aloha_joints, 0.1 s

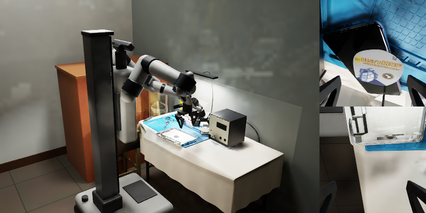R joints -54 73 -74 -141 -7 59 -58, 309 -182 145, 1 -1 -100, 100 0 1, 89. L joints -45 -2 -63 -61 -65 -6 -60, 542 -98 48, 37 -6 -93, -37 91 -20, 85. Camera -731 -1366 832, 54 77 -34, 81 -58 0
[-0.791, -0.033, -1.103, -1.062, -1.133, -0.110, -1.039, 0.94, -0.939, 1.268, -1.293, -2.458, -0.125, 1.026, -1.008, 0.99]

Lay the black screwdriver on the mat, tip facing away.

[-0.804, 0.071, -1.157, -1.246, -1.041, -0.031, -1.128, 0.88, -0.939, 1.268, -1.293, -2.458, -0.125, 1.026, -1.008, 0.99]
